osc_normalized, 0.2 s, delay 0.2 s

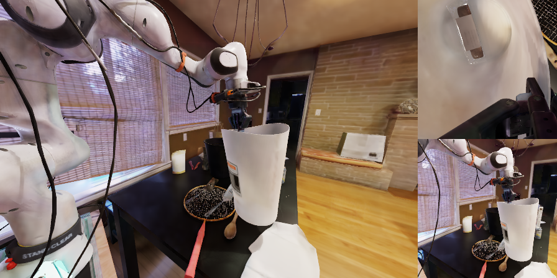R 568 -234 405, 2 -13 -99, 37 92 -12, 4. Camera 87 -524 510, 70 69 -21, 70 -71 1

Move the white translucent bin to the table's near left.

[-0.039, 0.177, 0.005, 0.008, 0.006, 0.003, 1.00]
